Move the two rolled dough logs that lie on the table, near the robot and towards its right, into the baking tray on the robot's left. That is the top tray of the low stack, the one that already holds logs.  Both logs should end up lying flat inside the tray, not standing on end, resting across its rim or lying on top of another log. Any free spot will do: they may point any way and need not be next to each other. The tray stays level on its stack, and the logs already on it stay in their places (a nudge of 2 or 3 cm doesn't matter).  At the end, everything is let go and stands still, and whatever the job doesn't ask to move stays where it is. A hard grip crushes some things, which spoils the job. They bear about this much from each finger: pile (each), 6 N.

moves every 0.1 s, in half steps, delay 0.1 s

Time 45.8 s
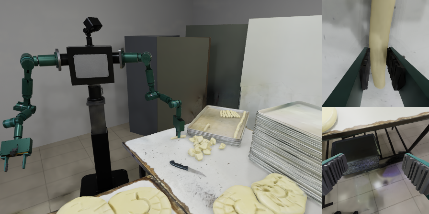C520 R296686500523565427404503473080e257641622 L538717658501600500532500405023e489638707 E548552

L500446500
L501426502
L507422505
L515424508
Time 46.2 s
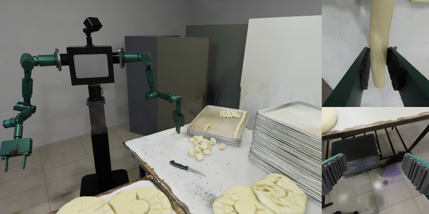C520 R296686500523565427404503473080e257641622 L538705658500600500531500405023e490637708 E548552

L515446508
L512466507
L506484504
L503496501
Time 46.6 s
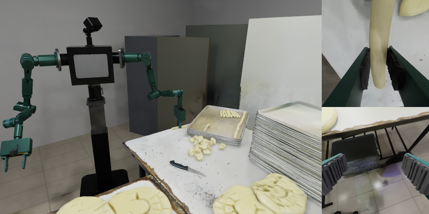C520 R296686500523565427404503473080e257641622 L541695659500600500531500405023e494636708 E548552

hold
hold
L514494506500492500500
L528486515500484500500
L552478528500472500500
